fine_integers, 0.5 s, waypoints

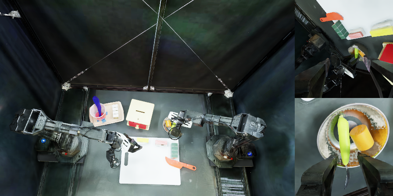R 174 -176 57, 14 10 -98, 37 92 15, 34. L -17 72 217, -4 -71 -70, 57 56 -61, 61. Camera -231 81 1219, 44 -5 -90, 2 -100 7
17397,-17551,5661,5857,29616,1967,3391,-1672,7151,21708,8294,25988,-11122,6118

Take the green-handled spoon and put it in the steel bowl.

16782,-17908,14462,5878,29578,2059,5957,-1672,7151,21708,8284,25989,-11126,6160
